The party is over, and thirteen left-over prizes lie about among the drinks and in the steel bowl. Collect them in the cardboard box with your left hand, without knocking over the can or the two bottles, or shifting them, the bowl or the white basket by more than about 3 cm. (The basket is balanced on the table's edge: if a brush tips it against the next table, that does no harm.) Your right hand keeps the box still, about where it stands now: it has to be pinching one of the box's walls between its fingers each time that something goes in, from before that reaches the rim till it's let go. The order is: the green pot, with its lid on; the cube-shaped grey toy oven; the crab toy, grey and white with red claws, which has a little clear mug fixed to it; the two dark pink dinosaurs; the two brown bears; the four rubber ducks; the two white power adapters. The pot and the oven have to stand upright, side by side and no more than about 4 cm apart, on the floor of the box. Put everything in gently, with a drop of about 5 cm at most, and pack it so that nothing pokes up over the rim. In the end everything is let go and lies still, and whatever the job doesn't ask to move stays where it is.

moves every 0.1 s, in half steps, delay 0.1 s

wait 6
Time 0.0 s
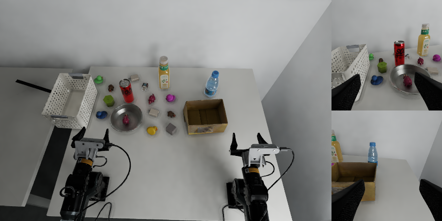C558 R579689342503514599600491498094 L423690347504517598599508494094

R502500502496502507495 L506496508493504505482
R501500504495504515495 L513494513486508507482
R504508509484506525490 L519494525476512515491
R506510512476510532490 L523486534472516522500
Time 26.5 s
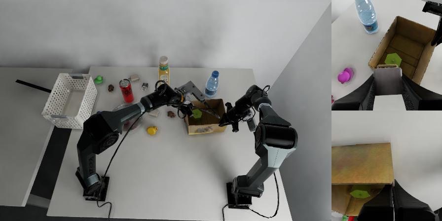C558 R560714363459591497506499400003 L521695380543583536557506418040

R499500496 L525486497503506495490
R499500496 L523484497501504494490
R499498496 L518484494501504494490
R497500495 L514486491501502494490
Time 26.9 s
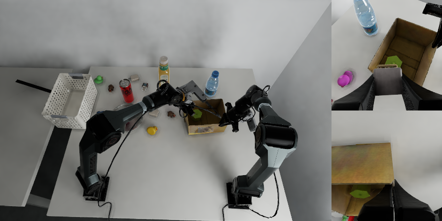C558 R560714363459591497506499400003 L523695381544582536556506417040

R497498495 L513486489501502494490
R499498496 L513486489499502494490
R499500496 L510486490501502494490
R499500496 L510486492
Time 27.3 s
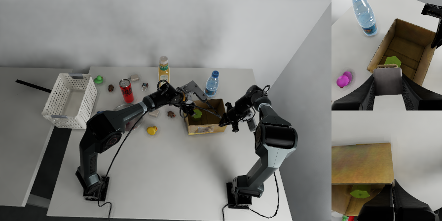C558 R560714363459591497506499400003 L524695380544582535555506417040

R499498496 L507488495
R499498496 L505488497
R499498494 L500490500
R499498496 L500494500
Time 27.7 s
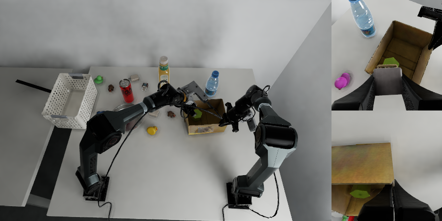C558 R560714363459591497506499400003 L525694380546582535555505417040

R497498495
R497498495
R499500496
R499498494
R499498496
R499498496
R497500495
R497500493
R499500496
R499500496
R499498496
R499498494
R499498496
R497500495
R497500493 L516508504498504500490
R499498496 L532516505498508502490
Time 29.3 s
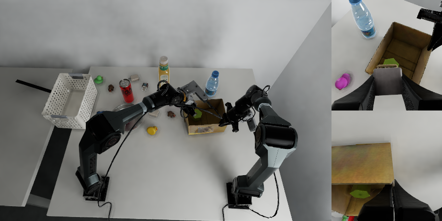C558 R560714363459591497506499400003 L525694380546581536555505417040

R499498496 L553526512498514502490
R499498494 L562536514497518503490
R497498495 L565542513495518503490
R497500495 L565542511497518503490
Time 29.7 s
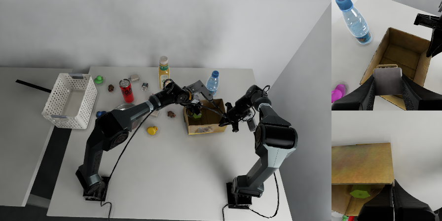C558 R560714363459591497506499400003 L533697382549581532550504413040

R499500496 L561538510498518502490
R499500496 L558534507498518502490
R499498496 L552532506498518502490
R499500496 L548530505498516502490
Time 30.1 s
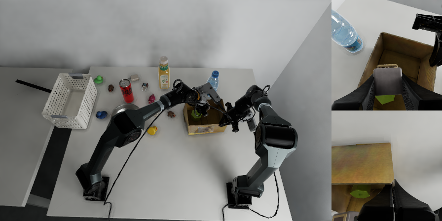C558 R560714363459591497506499400003 L543704385551581527542504409040

R499500494 L539530501498516502490
R499498494 L533530499498514502490
R497500495 L521530499498512502490
R497500495 L515530497496512501490
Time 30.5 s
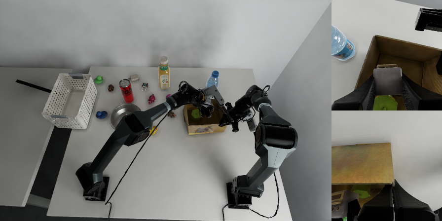C558 R560714363459591497506499400003 L549711387552582523535504406040

R499498496 L507526495495510503490
R499498496 L501520496495508503490
R499498496 L497516497495506503490
R499498496 L494512499495506503490
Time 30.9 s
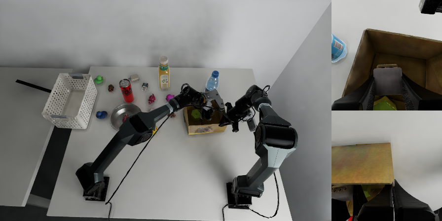C558 R560714363459591497506499400003 L550718386552583520531503405040

R499500496 L494508499495506503490
R497498495 L494506499496506501490
R497498495 L492500500
R499498496 L494496501
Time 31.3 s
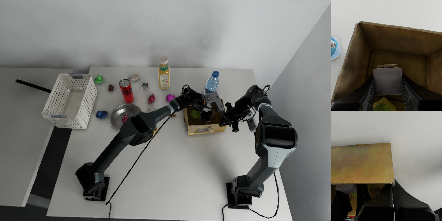C558 R560714363459591497506499400003 L550722386550585517527503404040

R499500494 L494496501496500501514
R499498496 L496492501496500499511
R499498496 L496490499496500499509
R499498496 L494490499
